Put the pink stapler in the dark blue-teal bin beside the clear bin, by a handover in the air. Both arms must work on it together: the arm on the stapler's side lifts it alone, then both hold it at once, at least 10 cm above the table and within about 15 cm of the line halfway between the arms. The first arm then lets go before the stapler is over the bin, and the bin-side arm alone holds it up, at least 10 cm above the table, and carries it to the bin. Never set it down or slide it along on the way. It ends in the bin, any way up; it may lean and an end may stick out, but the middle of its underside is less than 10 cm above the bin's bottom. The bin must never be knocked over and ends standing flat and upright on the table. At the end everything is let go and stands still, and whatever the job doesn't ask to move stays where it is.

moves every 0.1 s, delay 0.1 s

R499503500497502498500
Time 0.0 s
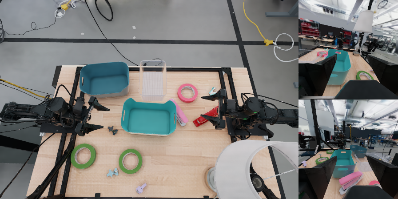C567 R559675314401497517517495598080 L455676299598496483483483403080

R497506501495504495500
R495509502491508491500
R494512502489511488500
R494513502487512488500
R495514503488512488500
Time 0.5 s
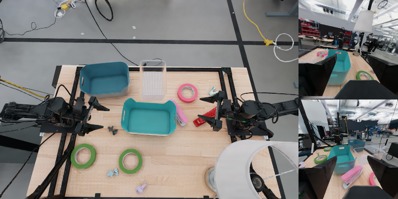C567 R557679314405512527528504596080 L455676299598496483483483403080

R494513501487511488500
R494513501487511487500
R494513501487511487500
R494514501488511487500
R494514501488512488494
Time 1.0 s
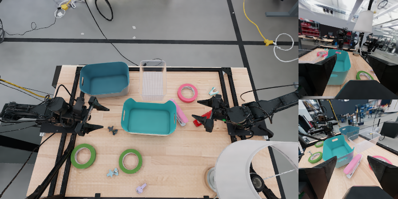C567 R554685314417540538548517586080 L455676299598496483483483403080

R495514501488512488494
R495513501488511488492
R495512501487511488495
R495514501487511487491
R495514501488511487494
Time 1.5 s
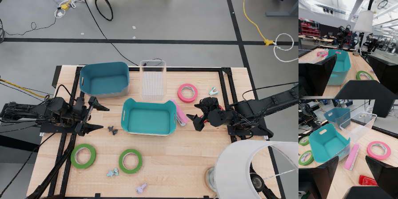C567 R552693315437566542568520571069 L455676299598496483483483403080

R497508500492507492500
R497507500493506494494
R497508500493506493494
R497508500493507493500
R499505500495504495500
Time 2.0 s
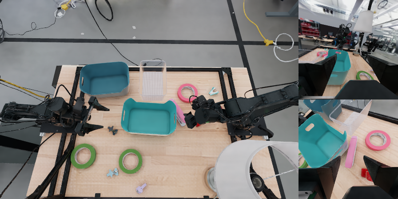C567 R550697315453580539579518558059 L455676299598496483483483403080

R499504500496503496495
R499505500496504496495
R498505500496504495500
R498506501495505495500
R499504500496504496500
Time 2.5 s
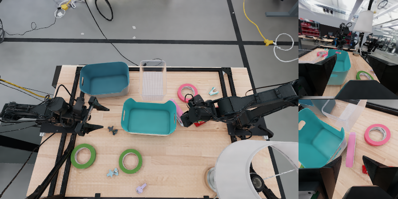C567 R549699315462586535584516551055 L455676299598496483483483403080

R500503500498502498500
hold
hold
hold
hold
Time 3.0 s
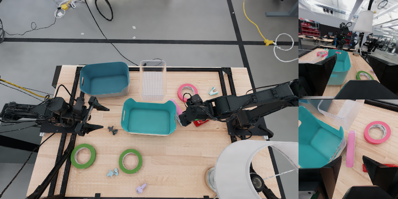C567 R549700315465587534586516548054 L455676299598496483483483403080

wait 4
R498506501498498498493
R496511502497496497493
R494520500497497498493
R495524499
R496522498499499500500
R497514499
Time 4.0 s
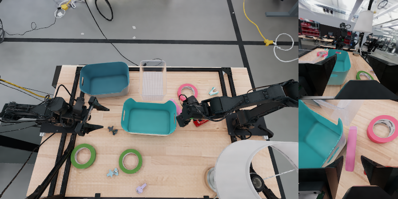C567 R547708315467590529585515550045 L455676299598496483483483403080

R497511499
R498511499
R498510499
R498508499
R499506499
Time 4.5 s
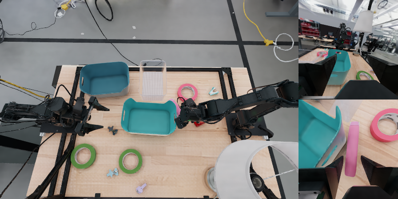C567 R546714315466590529585515551045 L455676299598496483483483403080

R499506499
R499506499
R499505500
R500505500
R500504500
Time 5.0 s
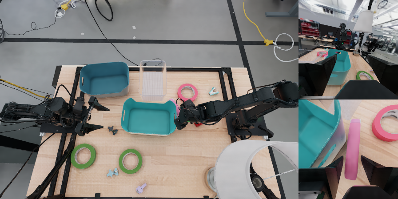C567 R546717314466590529585515551045 L455676299598496483483483403080

R499502499
hold
hold
hold
hold
R500499501500500500473
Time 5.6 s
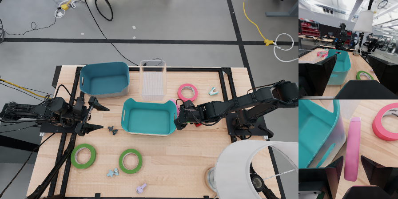C567 R546718314467590529585515551045 L455676299598496483483483403080

R500499500500500500473
R500500500500500500465
R500500500500500500469
R500500500500500500469
R499499500500500500469
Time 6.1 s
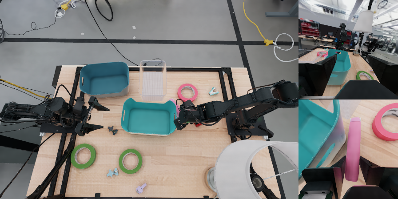C567 R546718314467590529585515551031 L455676299598496483483483403080

R503491502
R505482503
R507472504
R509466505
R510464506
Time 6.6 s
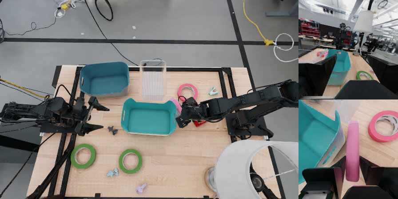C567 R548710315467590529585515551030 L455676299598496483483483403080

R506478503
R503477503502498503490
R502470503503496505490
R502461504504495506490
R502475502503497503490
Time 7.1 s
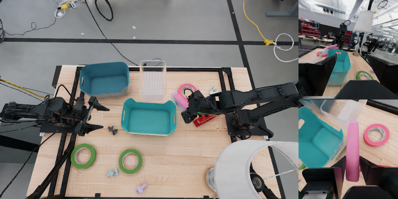C567 R550695317462588530582518554030 L455676299598496483483483403080

R499476502504496506490 L501499501
R495469502506493510490 L502499502
R495470502506493509490 L502499502
R492475503507492510490 L505497505501499499500
R489476505508491513490 L508495508501499498500
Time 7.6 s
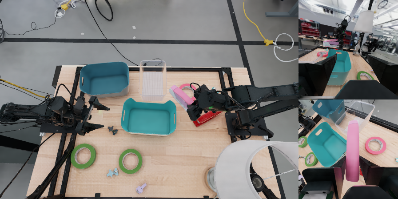C567 R549682318448579532574523563030 L455676299599496483483484403080

R486478506510489514490 L512493511502498497500
R485482506510489514490 L515492514502498497500
R484486505509489514490 L518491517502497497500
R483487505509489514490 L519489518502497496500
R483488506509489515490 L520489518503497496500
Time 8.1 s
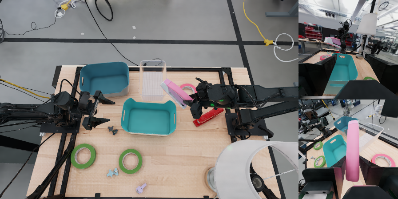C567 R541673321426559531555527579030 L462672306599492487486486402080

R483490506510489515490 L519489519503497496500
R483491505510489515490 L519489519503497496500
R482491505509489514490 L520490519502497496500
R482493506509489514490 L520490518502497496495
R482494506509489514490 L520490519503497497495
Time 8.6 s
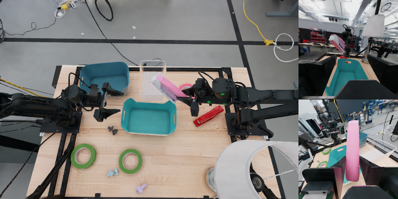C567 R532669325409534523532524592030 L473668316599487493491490401079

R483494506510489514490 L520489519503497497495
R483494505510489514490 L520490519503497496500
R483494505509489514490 L518490517502498496500
R485494505508491513490 L516491516502498497500
R489496503506493509490 L512494511502498498500
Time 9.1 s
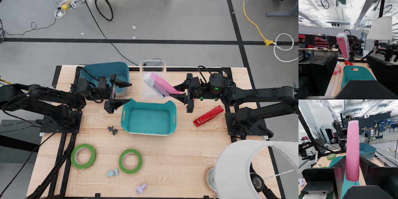C567 R523667328401508508509515598030 L482664325598481497496495400074

R490497503505494508490 L509495509
R490497503506493509490 L508496507501499498500
R490496503506494509490 L507495506
R493496501504496506490 L504497504
R494497501503496504490 L502498503
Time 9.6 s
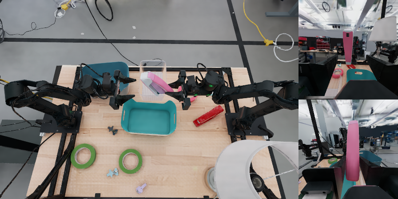C567 R518665330400494497496506600030 L487662329598478498497497400074

R495497501503496504490 L501499502501499500500
R495497502503497505490 L502500501
R496498502503497504490 L502499501
R496498502503497504490 L501499501
R495497502502497504490 L501499501
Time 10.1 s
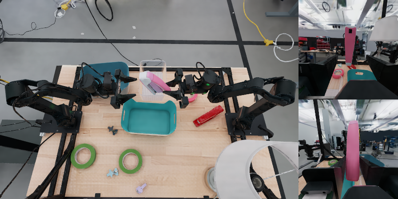C567 R515665331401487491491502600030 L488661330598479498498498400074

R496498501501498503490
R499498500
hold
hold
hold
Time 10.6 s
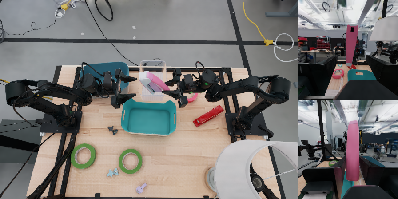C567 R514664331402484488488500599030 L488661330598479499498498400074

hold
L507497501502499498494
L514495501503499496494
L522492501504499496490
L523492500504499497493
L521493501503499498500
L513496500
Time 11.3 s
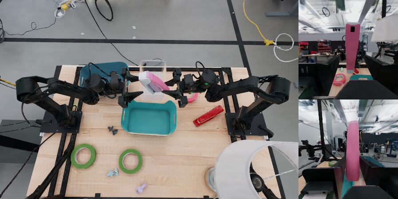C567 R514664331402484488488499599030 L497659330597474499499503400062

L511497500500500499495
L511498500500500500495
L510497500
L508498500
L506499500
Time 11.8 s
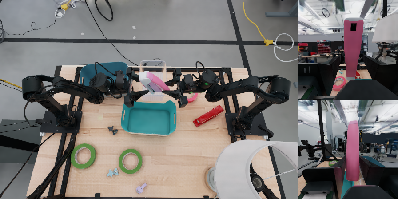C567 R514664331402484488488499599030 L502657330596473498499504400057

L505499500
L505499500
L506499499
L505499500
L503500500
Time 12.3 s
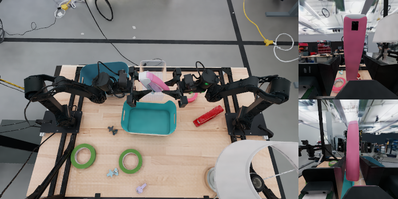C567 R514664331402484488488499599030 L505656330596473498499504400057

L502500500500500500470
L501500500500500500470
L500500500500500500460
L500500500500500500468
L500500501500499500469
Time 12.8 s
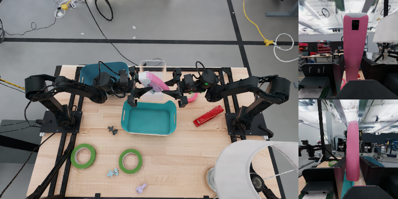C567 R514664331402484488488499599030 L505656330596473498499504400032

L500500500500500500469
hold
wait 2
R500500500500500500526
R500500500500500500526
R501500501500500500540
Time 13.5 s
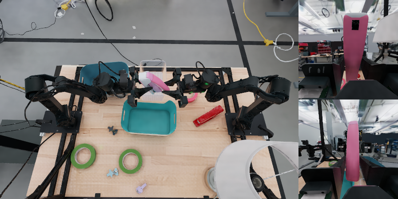C567 R514664331402484488488499599042 L505656330596474499500504400032

R502501501500500500528
R510503501500500500517 L490503500500499503490
R517504502500500500505 L479507500500499507490
R527506503 L472508505499499512490
R533507504 L471506509499499515490
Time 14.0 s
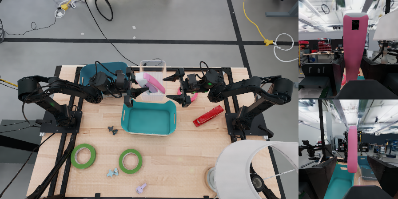C567 R519664332402483489489499599078 L500658331598480500501503400032

R526506503 L480504508499499512490
R526505503 L481503509499499513490
R531506503 L478502512499498516490
R522506503 L484500510500498511490
R513503501 L483502510499499511490
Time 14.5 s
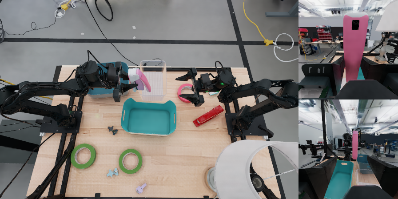C567 R534667333402483488488499599078 L489660336600505502502502400032

R512502501 L478501512499499515490
R508502501 L473503515498498519490
R503501500 L473504514499498519490
L473502514499498519490
L473504513499499520490
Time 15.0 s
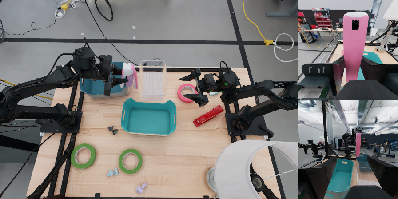C567 R538667334402483488488499599078 L477661343594532504505500400032

L473505514499498519490
L474507514498498519490
L475508514498498519490
L475508514499498519490
L475510514499498520490
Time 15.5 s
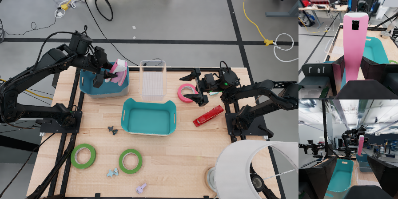C567 R538667334402483488488499599078 L463664349578562505507499400032

L476510513499498520490
L477512512498498519490
L477512513499498519490
L477514512499498520490
L477515512498498520490
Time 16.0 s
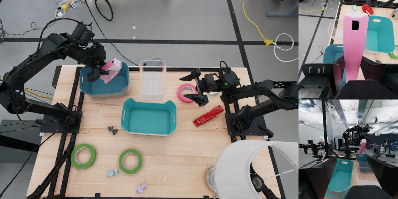C567 R538667334402483488488499599078 L451669356553585505509500400032

L478515512498498519490
L479515511499498519490
L487510507499499512490
L488509506499499510490
L488509506499499510490
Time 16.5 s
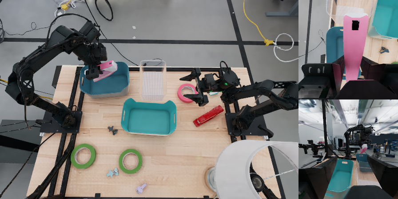C567 R538667334402483488488499599078 L442675360527596504511501401032

L487509507499499511490
L491505505500499508490
L493504503500499506490
L493505503500499506490
L494505503499500505490
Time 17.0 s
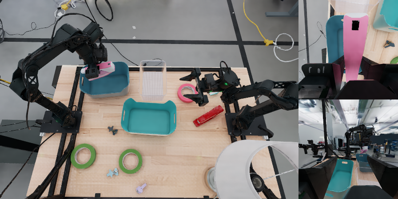C567 R538667334402483488488499599078 L437679363513599504511502401032

L496503503499500504490
L497502503500500504490
L495503502500499504490
L496503502500499504490
L496503501499499504490
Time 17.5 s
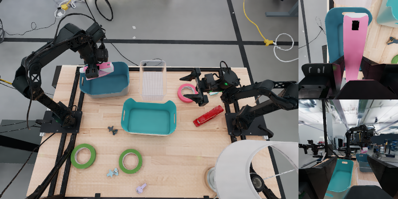C567 R538667334402483488488499599078 L435680364506600503511503401032

L498502501
hold
hold
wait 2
L503511501499500502490
L507522502498500504490
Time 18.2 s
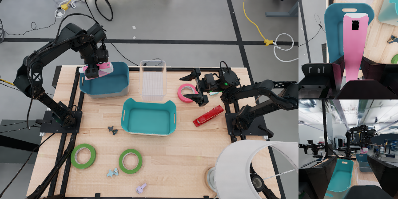C567 R538667334402483488488499599078 L435681365502600503512502401032

L508532502497500507490
L508535502497500507490
L507536502497500507490
L504522501498500504490
L501523500499500504490
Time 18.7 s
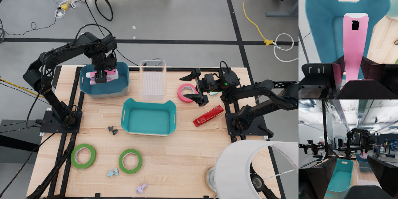C567 R538667334402483488488499599078 L438696365492600498511499401032

L499529500499500504490
L499534499498500505490
L499524500499500503490
L499519500499500502490
L500517499
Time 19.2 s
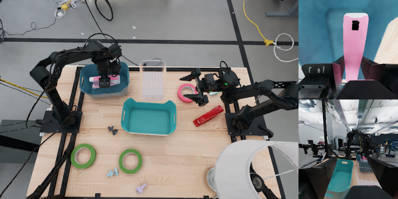C567 R538667334402483488488499599078 L438709365487599496511498401032

L500516500
L500512500
L499510500500500501490
L500508500
L500507500
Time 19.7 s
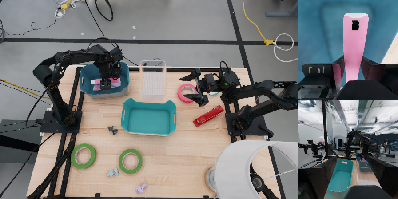C567 R538667334402483488488499599078 L438715365485599495511497401032

L499506499
L499505499
L500505500
L500505500
L499504499
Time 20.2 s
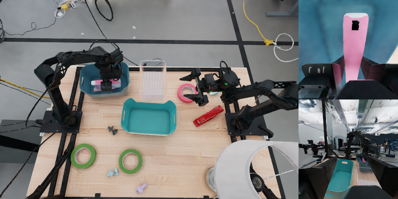C567 R538667334402483488488499599078 L438718365485599496511497401032

L499502499
hold
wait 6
L500500500500500501516
L500500500500500501516
L500499500500500500530
